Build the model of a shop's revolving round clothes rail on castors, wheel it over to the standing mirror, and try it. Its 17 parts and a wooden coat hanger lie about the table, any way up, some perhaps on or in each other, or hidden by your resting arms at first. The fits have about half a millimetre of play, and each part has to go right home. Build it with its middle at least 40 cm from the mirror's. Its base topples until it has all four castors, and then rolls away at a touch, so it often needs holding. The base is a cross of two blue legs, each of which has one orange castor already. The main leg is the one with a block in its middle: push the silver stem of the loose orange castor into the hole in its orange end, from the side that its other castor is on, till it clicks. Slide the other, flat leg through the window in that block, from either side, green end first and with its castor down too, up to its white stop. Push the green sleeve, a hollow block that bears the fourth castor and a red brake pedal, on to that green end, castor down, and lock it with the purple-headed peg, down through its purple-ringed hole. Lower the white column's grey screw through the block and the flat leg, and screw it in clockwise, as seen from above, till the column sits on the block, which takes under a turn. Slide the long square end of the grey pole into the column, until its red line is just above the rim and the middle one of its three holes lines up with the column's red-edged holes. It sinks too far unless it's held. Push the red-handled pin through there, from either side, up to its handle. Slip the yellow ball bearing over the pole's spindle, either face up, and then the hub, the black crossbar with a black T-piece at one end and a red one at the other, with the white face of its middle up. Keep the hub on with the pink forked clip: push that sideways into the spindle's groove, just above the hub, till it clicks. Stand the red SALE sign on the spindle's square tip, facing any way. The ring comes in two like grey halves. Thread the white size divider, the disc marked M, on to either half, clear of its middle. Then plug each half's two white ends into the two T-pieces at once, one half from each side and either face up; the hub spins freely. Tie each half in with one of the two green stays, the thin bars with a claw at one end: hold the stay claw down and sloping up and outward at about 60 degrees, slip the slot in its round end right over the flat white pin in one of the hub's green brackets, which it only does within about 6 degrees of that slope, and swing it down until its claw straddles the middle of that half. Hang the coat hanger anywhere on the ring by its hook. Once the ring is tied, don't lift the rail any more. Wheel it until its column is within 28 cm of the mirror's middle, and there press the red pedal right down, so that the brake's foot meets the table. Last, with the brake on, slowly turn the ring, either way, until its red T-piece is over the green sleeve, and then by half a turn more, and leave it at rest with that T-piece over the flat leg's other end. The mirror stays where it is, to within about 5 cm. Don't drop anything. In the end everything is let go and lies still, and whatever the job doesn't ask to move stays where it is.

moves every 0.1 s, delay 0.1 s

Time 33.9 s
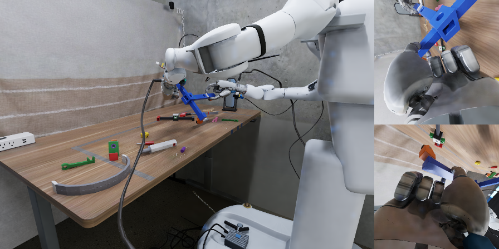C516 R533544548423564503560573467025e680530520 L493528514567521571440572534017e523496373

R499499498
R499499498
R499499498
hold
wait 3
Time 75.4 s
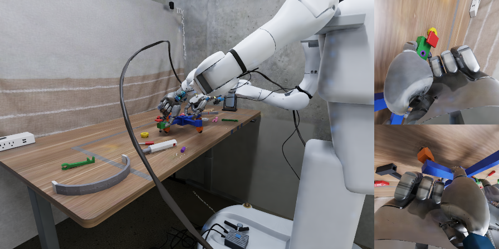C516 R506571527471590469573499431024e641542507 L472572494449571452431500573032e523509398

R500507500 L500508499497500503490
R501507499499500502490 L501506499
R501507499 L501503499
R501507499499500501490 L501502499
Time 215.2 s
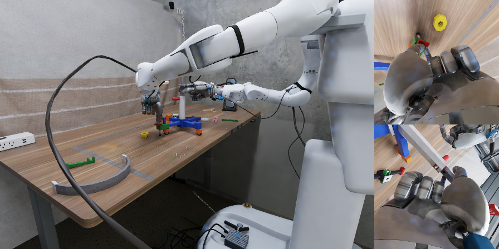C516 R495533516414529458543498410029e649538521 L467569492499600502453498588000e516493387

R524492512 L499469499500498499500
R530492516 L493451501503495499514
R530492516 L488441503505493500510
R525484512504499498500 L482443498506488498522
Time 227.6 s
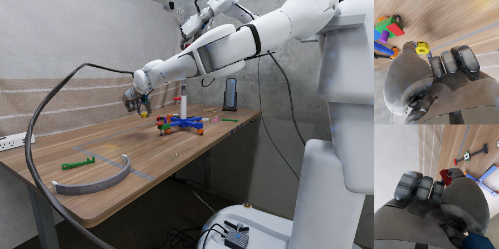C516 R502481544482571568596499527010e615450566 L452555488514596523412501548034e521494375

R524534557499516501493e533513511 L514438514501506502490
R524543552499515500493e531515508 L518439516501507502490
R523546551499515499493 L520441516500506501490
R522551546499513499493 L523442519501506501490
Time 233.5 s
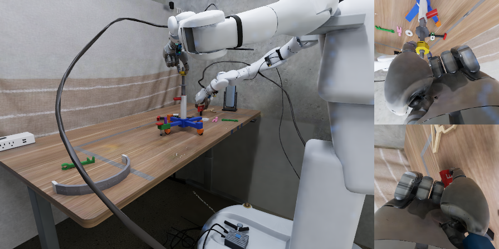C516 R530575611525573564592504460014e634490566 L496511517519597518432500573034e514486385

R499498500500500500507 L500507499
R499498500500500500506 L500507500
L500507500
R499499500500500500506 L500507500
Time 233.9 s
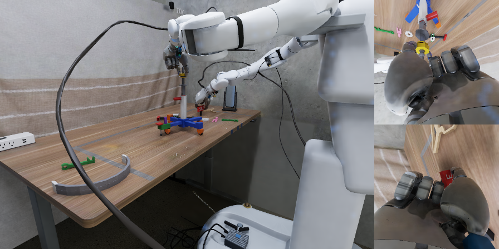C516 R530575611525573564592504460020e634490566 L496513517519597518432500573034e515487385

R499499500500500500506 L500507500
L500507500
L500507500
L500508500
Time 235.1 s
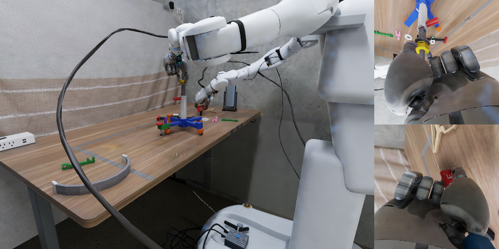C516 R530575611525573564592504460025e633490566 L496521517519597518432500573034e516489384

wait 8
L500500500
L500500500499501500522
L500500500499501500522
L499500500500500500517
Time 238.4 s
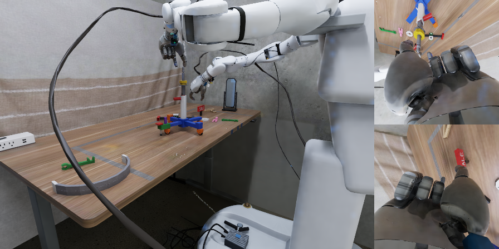C516 R518554599518577561595501470042e631481568 L491501509519597515433501574050e514480380

R455488459495489501505 L471487458495500507490
R455501459495489501506 L467493452494499507489
R456510459494489501505 L466495449493499508493
R460521462495490500500 L466496449492499508500
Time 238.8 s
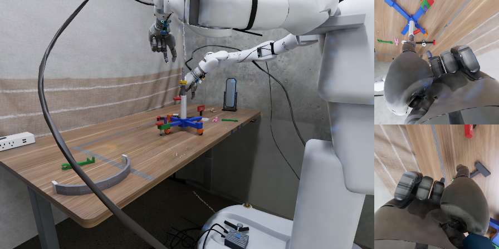C516 R500551582508582557599501485049e619481566 L480496492509599508433501574036e517474372

R464529466496491500500 L467497451493498508500
R471536470496493500500 L480498471496499505500
R476540473496494499500 L492500489e501505499
R488527485498496499500 Le499508503
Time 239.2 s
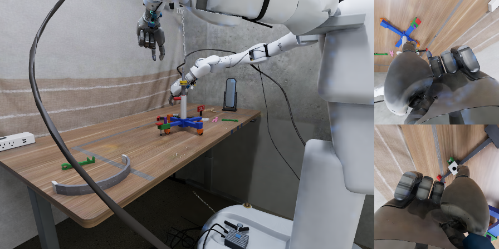C516 R486561569500586552600502497050e607485560 L470495477500600500432500573035e520470365

R498511495
R502503503 L500502499
R501502502 L500502499
R501502502 L500502499
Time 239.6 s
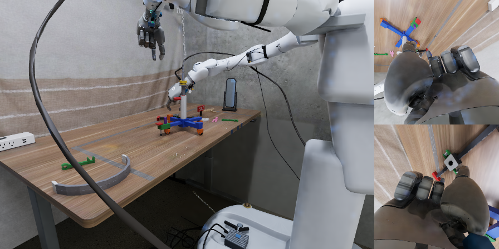C516 R484566566499586551600501499050e603487557 L470495477500600500432500573035e520471366

R501502502 L500502499
R501502501 L500502499
R501502501
R501502501
R501502501
R501502501
R502502501
R501501500
hold
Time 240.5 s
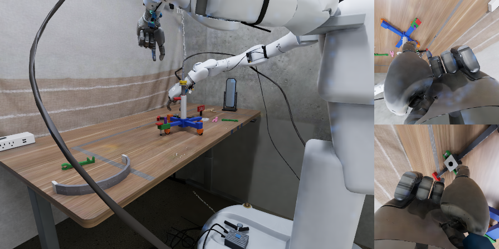C516 R484566567499586551600501500050e603487557 L470495477500600500432500573035e520471366

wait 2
R501510506
R501517510
R503517508
R501514505
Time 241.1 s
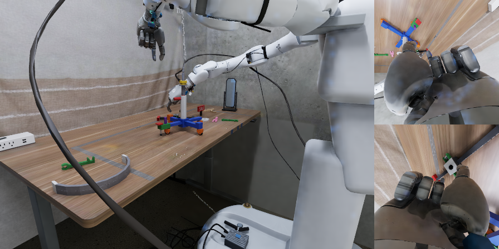C516 R484570569499586551600501499050e603488556 L470495477500600500432500573035e520471366

R499512505
R500512506
R501510504
R501508502
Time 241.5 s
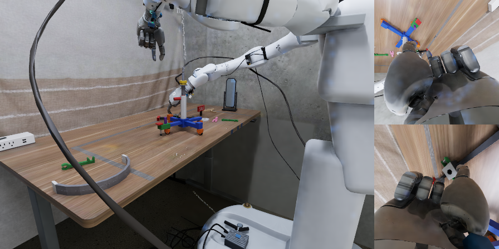C516 R484574572499586551600501499050e602489555 L470495477500600500432500573035e520471366

R500507502
R500507502
R500507503
R500507502
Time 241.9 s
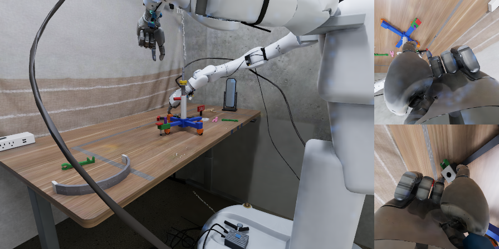C516 R484577573499586551600501499050e601490554 L470495477500600500432500573035e520471366

R500505501
R500502499
R500502499499500500460
R500502499499500500460
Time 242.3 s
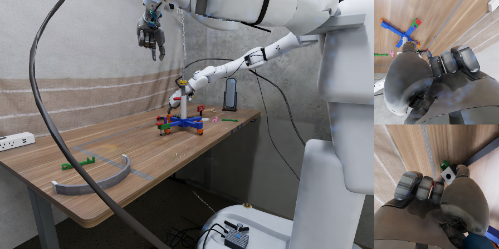C516 R484578574499586551600501499032e600491553 L470495477500600500432500573035e520471366

R500501499499500500470
R500501498500500499470
R500501498500500499470
hold
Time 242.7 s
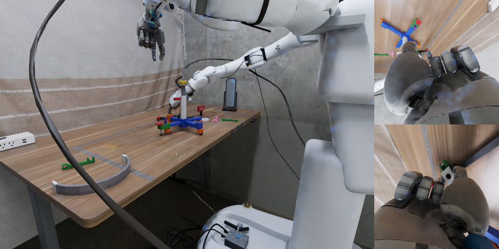C516 R484578574499586551600501499032e600491553 L470495477500600500432500573035e520471366

R501501499
R501501499
R501501498
R501501499
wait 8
R500487499
R500473499
R498457499500499502490
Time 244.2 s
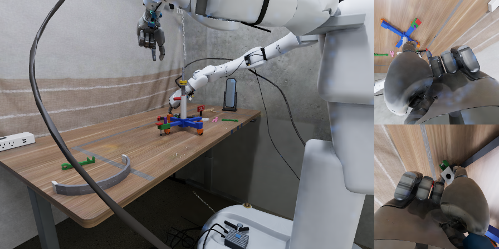C516 R485576573501586550600499499032e601489554 L470495477500600500432500573035e520471366

R495447500501498503490
R496439495501496502490
R497434490500495502490
R497428487500494503490
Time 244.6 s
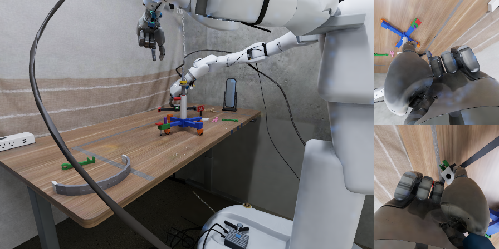C516 R486559570500587550600498504032e605482559 L470495477500600500432500573035e520471366

R498426485501493503490
R499426483501492503490
R500427481501491503490
R501428480501491503490
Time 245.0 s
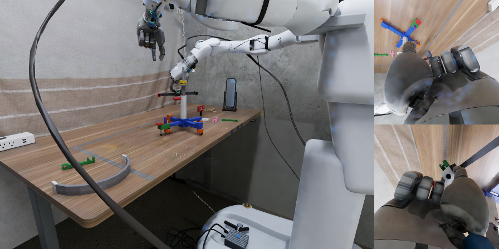C516 R488534562494587549599498515032e608471563 L470495477500600500432500573035e520471366

R501428478501491503490
R501429475501490503490
R501431474500489503490
R502434469500487503490
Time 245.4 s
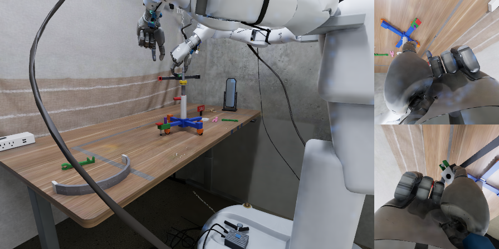C516 R490509551487587548596498529032e608461564 L470495477500600500432500573035e520471366

R503436465501486503490
R505445459501484503490
R506452455501482503490
R507471456500483502490
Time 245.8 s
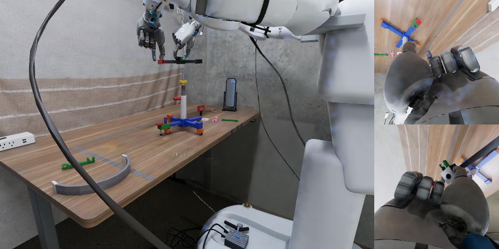C516 R493489536476587544587499549032e606452562 L470495477500600500432500573035e520471366

R506485458500484502490e490498494
R505502469500488501490e493507497
R503512476499491501490
R501517488499496501490
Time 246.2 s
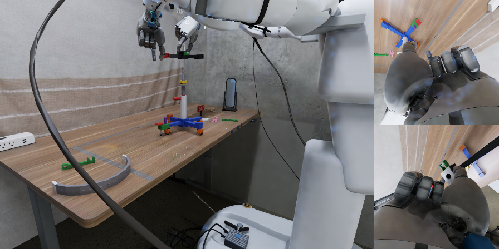C516 R496486521467586538575500566032e603450560 L470495477500600500432500573035e520471366

R500516494
R499508499
hold
R498496500
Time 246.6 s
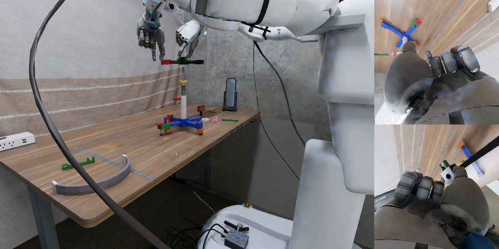C516 R497492519466586537573500568032e603454561 L470495477500600500432500573035e520471366

R498496501
R499497501
hold
hold
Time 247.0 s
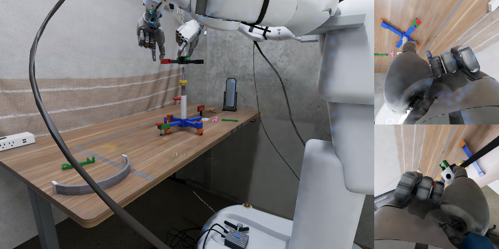C516 R496491519466586537574501568032e603454561 L470495477500600500432500573035e520471366

hold
R499502500
R499505500
R500505500
R500505500
R500506500499500500490
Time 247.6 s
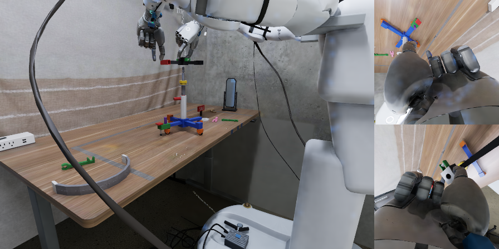C516 R496492519465586537574501568032e604455561 L470495477500600500432500573035e520471366

R500506500
R500506500
R500507500
R500507500
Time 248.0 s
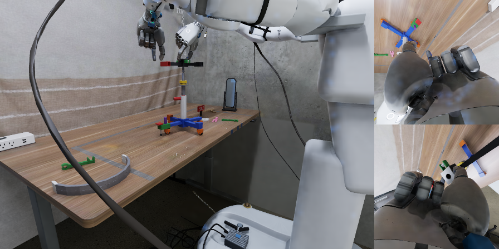C516 R496495519465586536574501568032e604456562 L470495477500600500432500573035e520471366

R500507500
R500507499
R501507500
R501507500
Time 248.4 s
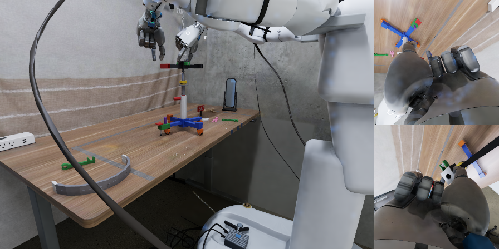C516 R496497519465586536574501568032e604457562 L470495477500600500432500573035e520471366

R500508500
R500508500
R500508500
R500508500
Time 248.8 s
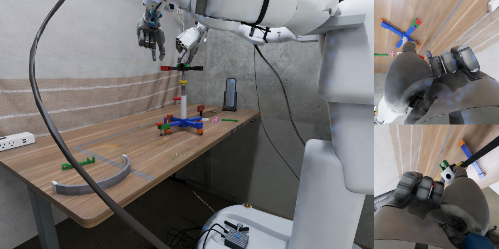C516 R496500519465586536574501568032e605459562 L470495477500600500432500573035e520471366

R500508500
R501508500
R501509500
R501508500
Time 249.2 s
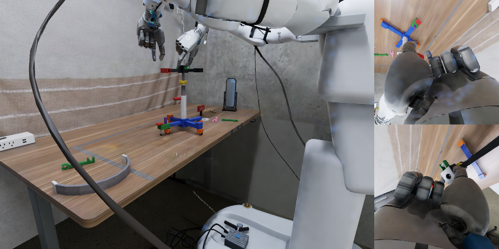C516 R496502519465586536574502568032e605460562 L470495477500600500432500573035e520471366

R500508500
R500509500
R501509499
R501509499
